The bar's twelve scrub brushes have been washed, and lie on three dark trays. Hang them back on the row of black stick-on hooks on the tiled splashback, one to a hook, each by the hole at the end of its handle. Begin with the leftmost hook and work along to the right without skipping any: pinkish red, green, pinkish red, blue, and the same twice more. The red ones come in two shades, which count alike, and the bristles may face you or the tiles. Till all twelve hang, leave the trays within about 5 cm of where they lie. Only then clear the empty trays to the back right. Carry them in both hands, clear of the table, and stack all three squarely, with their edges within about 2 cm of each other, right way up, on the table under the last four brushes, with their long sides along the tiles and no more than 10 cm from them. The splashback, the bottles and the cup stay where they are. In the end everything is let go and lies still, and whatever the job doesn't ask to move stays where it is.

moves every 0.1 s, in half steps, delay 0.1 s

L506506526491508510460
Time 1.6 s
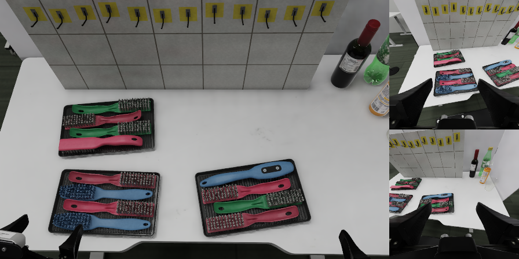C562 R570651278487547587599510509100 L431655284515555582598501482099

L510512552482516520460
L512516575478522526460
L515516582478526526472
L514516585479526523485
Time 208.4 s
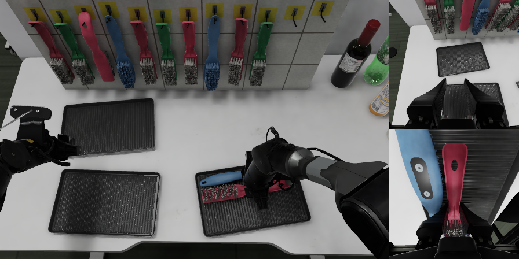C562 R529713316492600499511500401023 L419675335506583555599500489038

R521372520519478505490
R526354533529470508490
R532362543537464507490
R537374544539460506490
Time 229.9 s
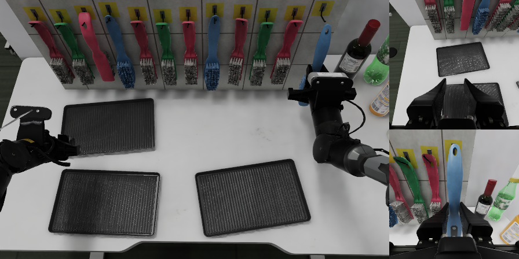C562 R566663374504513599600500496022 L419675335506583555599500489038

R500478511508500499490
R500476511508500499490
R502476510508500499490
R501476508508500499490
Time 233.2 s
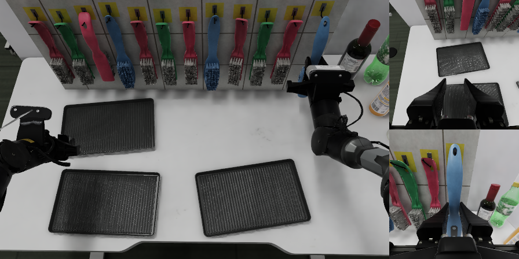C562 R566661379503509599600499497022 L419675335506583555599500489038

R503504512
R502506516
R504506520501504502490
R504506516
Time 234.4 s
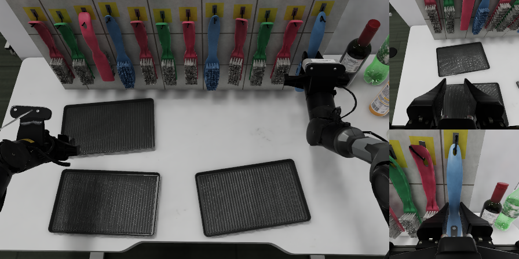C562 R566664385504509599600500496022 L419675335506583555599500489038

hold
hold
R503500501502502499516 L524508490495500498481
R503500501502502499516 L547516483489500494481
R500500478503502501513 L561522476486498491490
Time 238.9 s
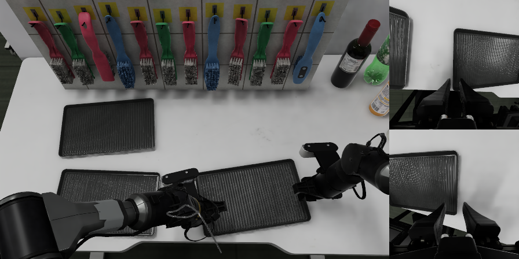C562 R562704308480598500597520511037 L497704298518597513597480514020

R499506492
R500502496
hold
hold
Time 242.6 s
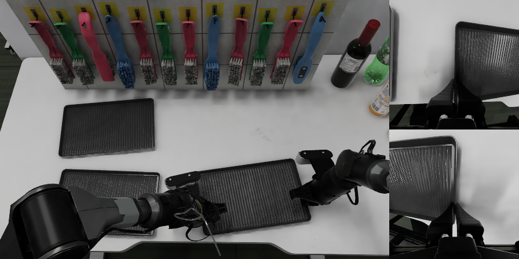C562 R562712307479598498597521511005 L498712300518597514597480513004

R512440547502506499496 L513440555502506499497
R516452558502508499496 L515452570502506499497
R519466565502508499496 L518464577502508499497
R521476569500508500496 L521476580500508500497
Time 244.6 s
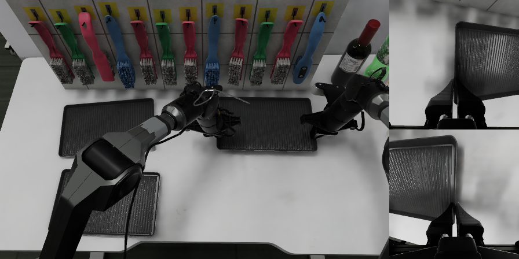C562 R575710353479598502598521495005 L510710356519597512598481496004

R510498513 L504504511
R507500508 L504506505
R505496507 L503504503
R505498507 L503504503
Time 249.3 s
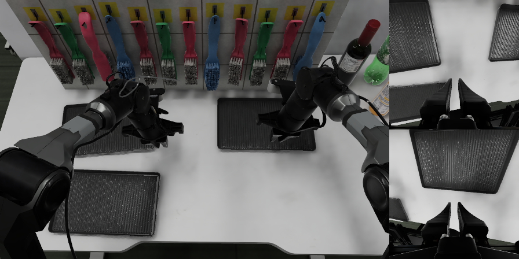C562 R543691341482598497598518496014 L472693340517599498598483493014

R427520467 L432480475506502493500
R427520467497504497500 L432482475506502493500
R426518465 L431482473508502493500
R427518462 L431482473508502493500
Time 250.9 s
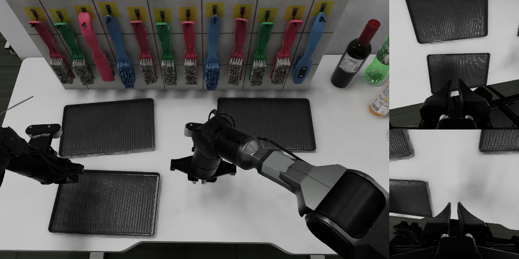C562 R495696316485599497599515493014 L422685315521597508597480491014

R425518463504502505500 L441524465
R426516460504502505500 L441534472504500500500
R428514460504502505500 L445542475504498500500
R433514462504502505500 L451548479503498501500
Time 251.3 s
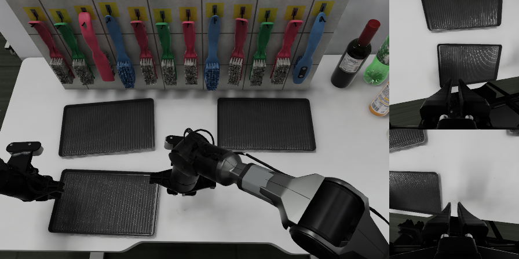C562 R483698310483598499598517493014 L412690307521597508597479492014

R450512472 L467536487
R459516478501502504500 L476532492503498501500
R464518480 L478530494
R467520481501502504500 L480530493
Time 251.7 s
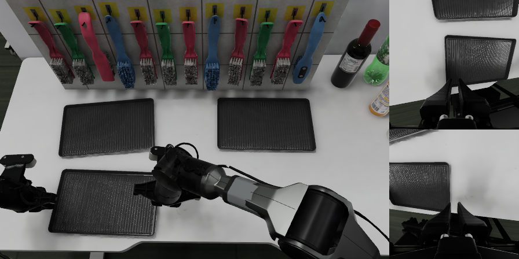C562 R475699305481598501598519494014 L407697304521597508598479493014

R471518481 L483526496503498501500
R475516486 L487520499
R484518491 L492518501
R490522497 L495516504
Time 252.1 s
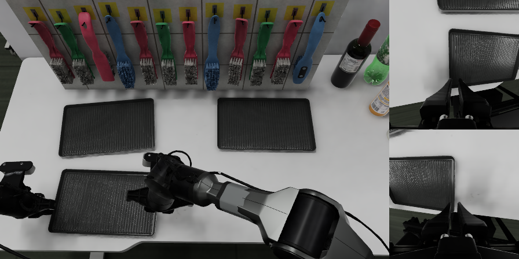C562 R471700302480598501598520493014 L405701302521598507598480493014

R494524500 L496516506
R496528500 L497516508
R499530498 L497516508
R500526496 L497510508
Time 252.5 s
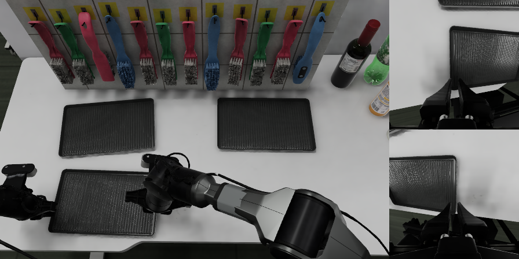C562 R470702302479598502597521493014 L405704301521598508598480493014

R502522495 L497504508
R502518495 L496502506
R502516495 L498500505
R502516495 L498500505
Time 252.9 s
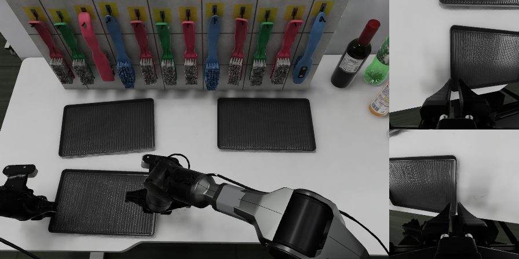C562 R470703302478598502597522493014 L404705302521598508598480493014

R502516495 L498500505
R502514495
R501510497
R501504497
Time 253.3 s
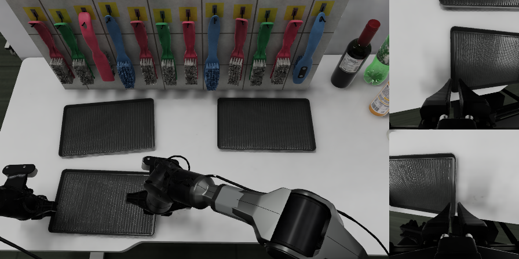C562 R470705302479598501598521493014 L404705302521597509598480493014

hold
hold
hold
hold
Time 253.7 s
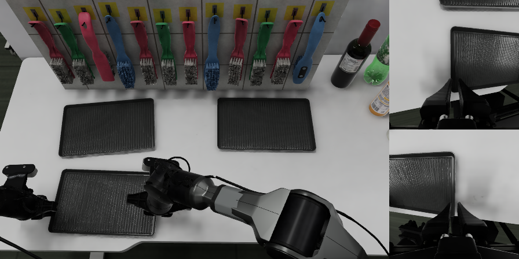C562 R470705301480598501598521493014 L404705302521597509598480493014

R498498501501500502504 L491508506503498501505
R498498501 L482516509504498500505
R497510493 L486518508
R495520487502502499500 L492516507
R494524485 L498510507
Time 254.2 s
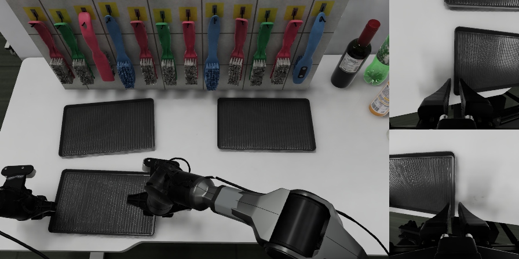C562 R470706301479598502597521493017 L403708303521597510598480494018

R494526490 L501512504
R497526497 L505514502
R498524501 L507514502
R498522501 L508516499
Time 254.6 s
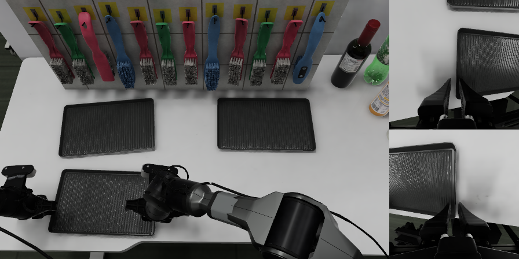C562 R469709299479598503597521492017 L402710304520597512598480495018

R498520501 L510516498
R498520501 L510516498
R498518501 L510516498
R497514499 L510510498
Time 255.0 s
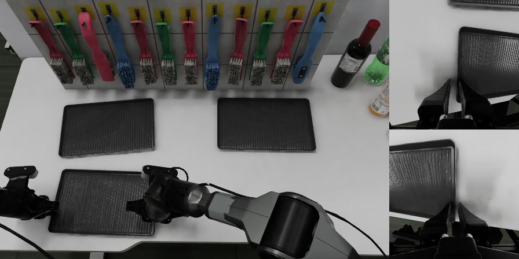C562 R468712300479598503597521492017 L402712304520597512598480495018

R497508499 L510506498
R498504501 L509504496
L509502494
L509502494
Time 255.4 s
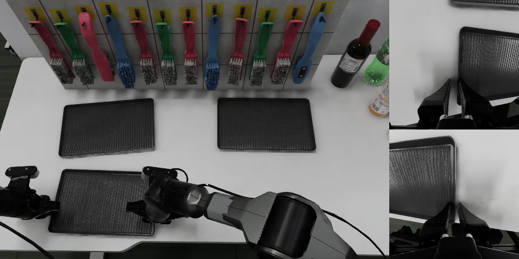C562 R468713299480598503598521492017 L402713305520597512598481495018

L509502494
L506502498
L504500499
hold
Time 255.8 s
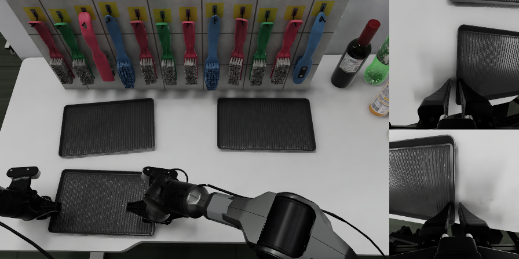C562 R468714299480598503598520492017 L403713304520597511598480495018

hold
hold
R500500500500500500483 L500500500501500502483
R500500500500500500483 L500500500501500502483
L498500501501500502495
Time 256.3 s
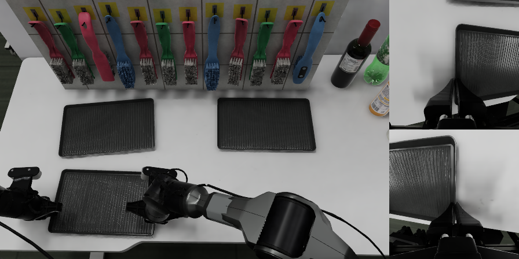C562 R468714299479598503598521492005 L403713304521597511598480494005

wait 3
R502486499 L498484501
R502470499 L498470501
R517452506 L514452509
R534438515 L530440516
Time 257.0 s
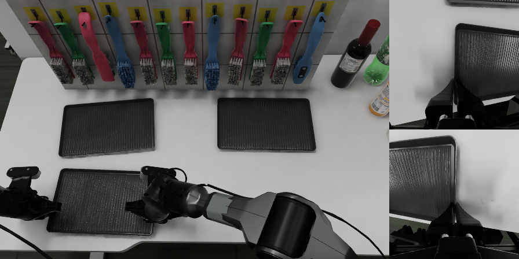C562 R468712299479598503598521493005 L403711304520597511598481494004

R553444524 L550446528
R567458534 L563458535
R575472537 L571470539
R577478536497500499496 L571476539499498498497
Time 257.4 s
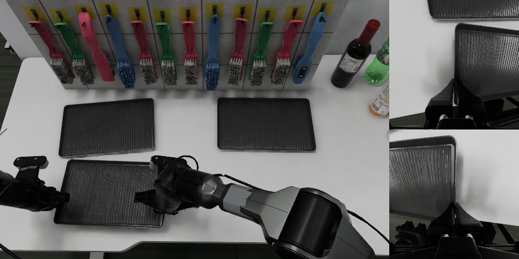C562 R476705303480598503598520493005 L412704308520597511598481494004

R575484537 L571480539
R575486537500498500496 L572482540
R577488536 L572484540
R575490537 L573484542
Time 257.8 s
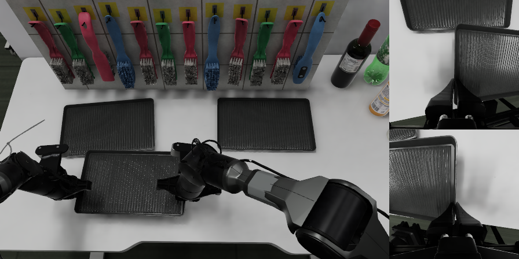C562 R489702310481598502598519494005 L424702314520597510598480495004

R576492539 L573488542
R576494539 L573490542500498500497
R576496539 L573492542
R576496539 L573492542
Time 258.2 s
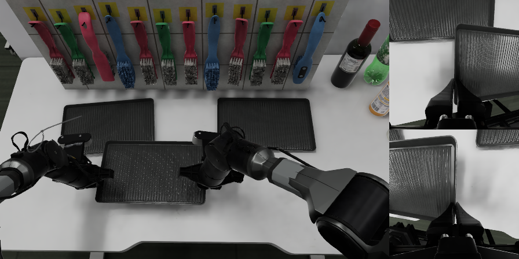C562 R501701316481598501598519495005 L436701320520597510598480496004

R577496538 L573492542
R577496538500500500496 L573492542502500499497
R577496536 L573492542
R579494536 L574492542
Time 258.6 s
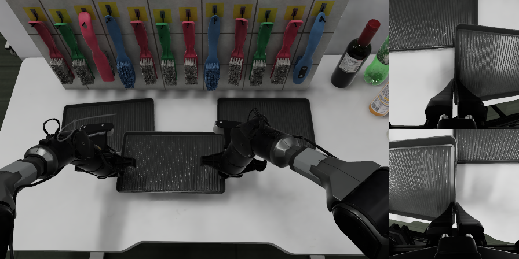C562 R513700323481598502598520495005 L448701326520597511598480497004

R580496535 L574494542
R580496533500500500496 L574494540500500500497
R578496534 L573494538
R577496532 L573494538
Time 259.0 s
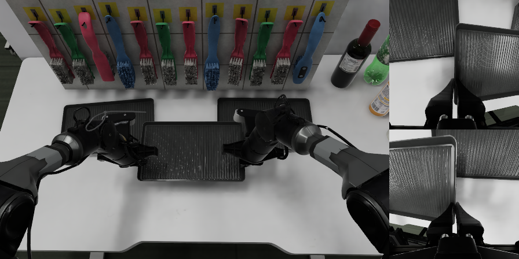C562 R525700330481598503598519496005 L461701333520597512598480497004

R579496531 L573494538498498501497
R577496532 L573494538
R576496534 L571494539
R575498537 L571494539
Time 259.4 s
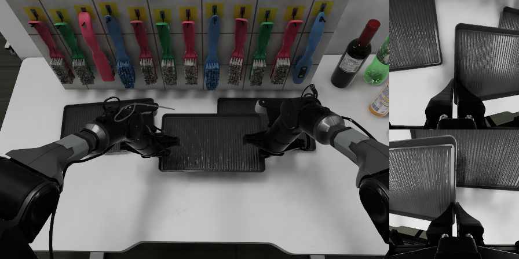C562 R538700336481598503598519496005 L474701339521597512598480496004

R575498537500498500496 L569496537
R574498535 L569498537
R572500536 L569498537498498501497
R572500536 L568500536
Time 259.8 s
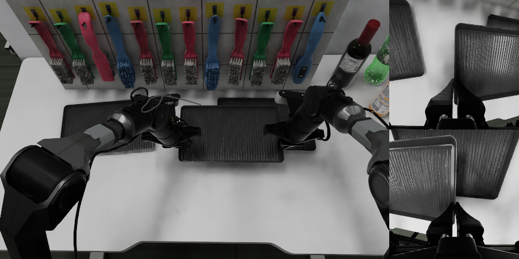C562 R551701342481598503598519496005 L486701345521597512598480496004

R573500538 L570500535
R573502538 L570500537498496501497
R575504537 L570502537
R569506533 L564504533
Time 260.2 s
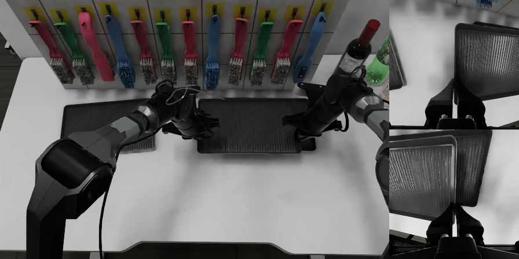C562 R563702348480598502598520496005 L498703351521597512598480497004

R548502524 L546502523
R538508519 L533506517
R533510517 L528510517
R530512516 L526512516
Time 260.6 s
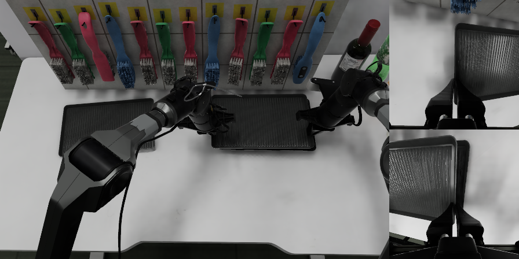C562 R571704352480598502598520496005 L507705355521597511598479497004

R527510513 L522510513
R519506510 L514506509
R511506506 L507504506
R506506504 L501506504
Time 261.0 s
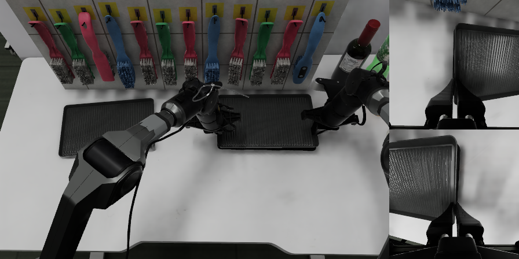C562 R575707354480598501598520496005 L510708357521597511598479497004

R501506504 L500506504
R501506504 L498506505
R501508504 L498508507
R501508504 L498508507
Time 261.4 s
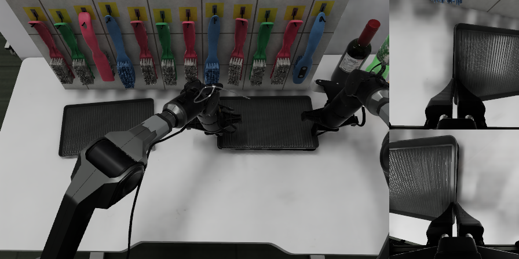C562 R575709354480598501598520496005 L511710357520597510598480498004

R501508504 L498508507
R501504502 L498504505
L498502505
L498502505
L496502506
L498502505
L498502505
L498502505
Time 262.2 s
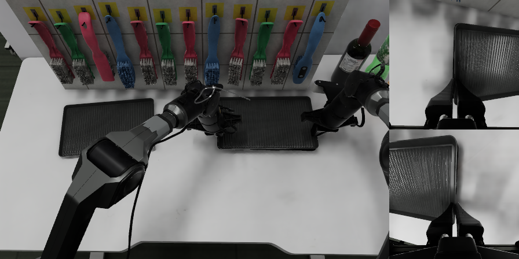C562 R576710354480598501598520496005 L511711357520597511598480498004

L498502505
L497502503
hold
hold
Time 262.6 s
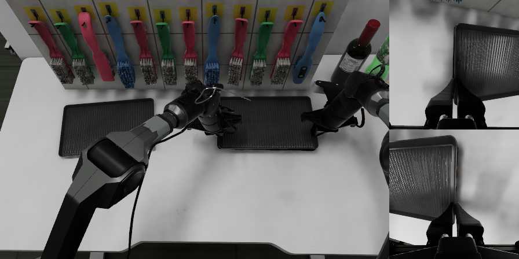C562 R576710354480598501598520496005 L511710357520597511598480498004

R500500500499498498514 L500502500500498500514
R500500500499498498509 L500502500500498500510
R500498500500500500505 L500500500500500500506
hold
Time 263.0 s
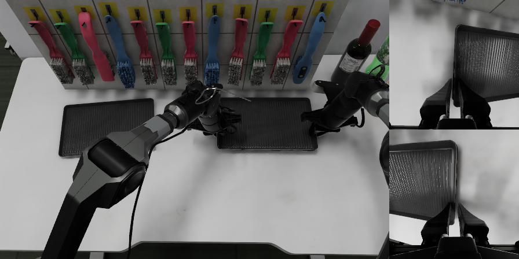C562 R576710354480598502598520496014 L511711357519597512598480499014

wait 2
R506476498 L496474495
R509452496 L490452491
R485434500 L465434494499502503500
R459424505 L446422500495502504500
R436446506500498500500 L424442504491500506500
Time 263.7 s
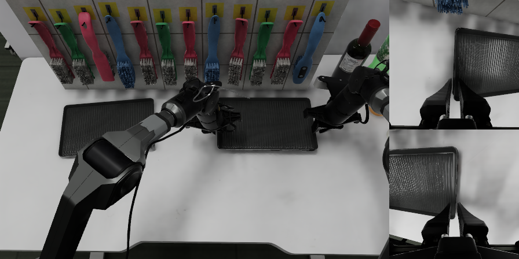C562 R575704355480598502598520496014 L509706357519597512598481499014

R417470507 L412466507490498506500
R412488505501496502500 L411482503490498506500
R413496504 L413490498491500504500
R413498504503500501500 L414488495492500501500
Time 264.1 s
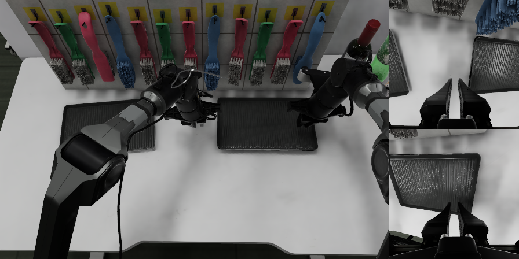C562 R563699356480598502598520497014 L495702359515599507599485501014

R414498506504500500500 L415484497494500500500
R413498509507500502500 L415480497
R412498511509502501500 L418478498497502497500
R414496510509502501500 L419478497
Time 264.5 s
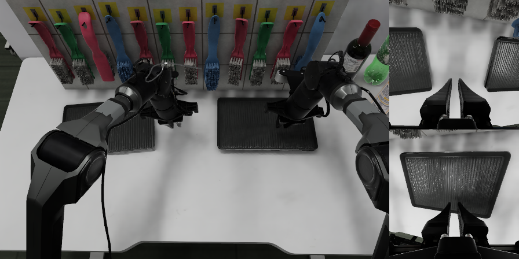C562 R549699355480598504598520498014 L480701359513599503599487502014

R414494510511502500500 L419478497
R414494510511502500500 L419478497
R414494510511502500500 L420480499
R413496509511502500500 L420482499502500495500
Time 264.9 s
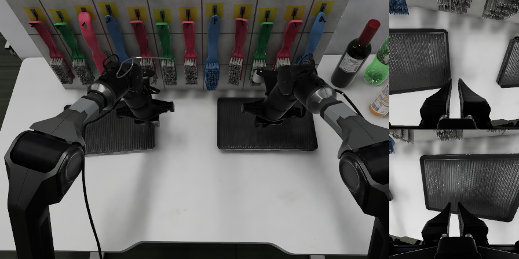C562 R535698356480598508598520498014 L465699358514599501599486501014

R412498507512502502500 L419486497
R414500506512502502500 L421488495
R414500506512502502500 L421488495
R413500504512502502500 L421486495502498495500
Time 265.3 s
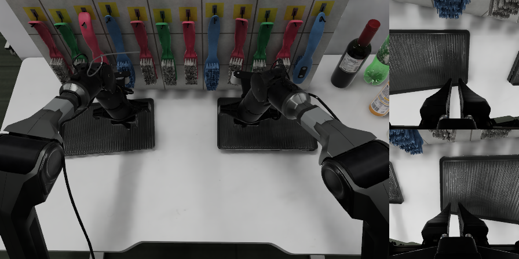C562 R521698356480597514598520498014 L451699358515599500599485502014

R411500503514502503500 L420486493504498494500
R410498501514500503500 L420484493505498496500
R410496501515500505500 L422482492507498497500
R413494502515502505500 L422482492507498497500
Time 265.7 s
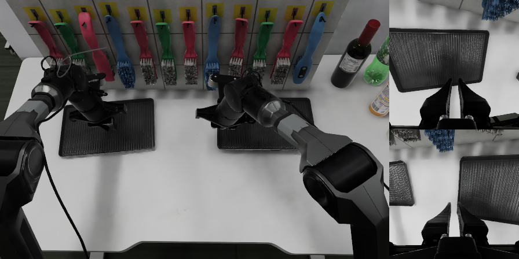C562 R507698356480596520598521499014 L437698357517599501599483503014

R413494502515502505500 L420482493507498497500
R412494500516502507500 L420484493507498497500
R412496500516500507500 L420484493507498497500
R411498499516500507500 L421488490508498499500
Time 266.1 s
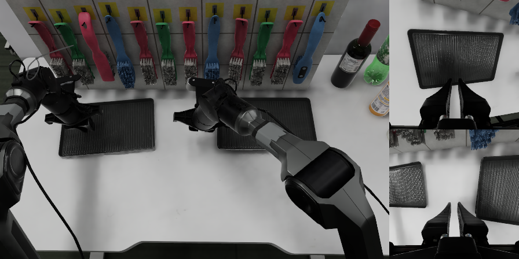C562 R494698355478594527597523499014 L422697355517598504598482505014

R411500499516498509500 L421492490508498499500
R411504497514498509500 L422498488508498499500
R417504496514498509500 L429502489507498497500
R438502496511498506500 L450502494507500497500
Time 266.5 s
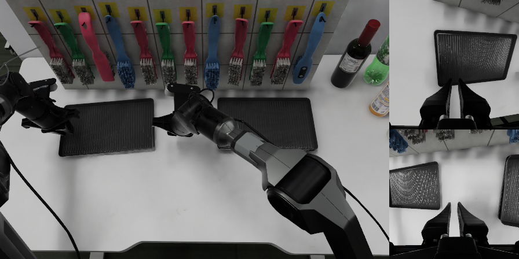C562 R480699354474591534596527502014 L408698353518598507598482506014

R449506496509498507500 L464510495506500498500
R456508498509498507500 L472516494
R459510499509498507500 L474520493
R462508498509498505500 L477520492503498497500
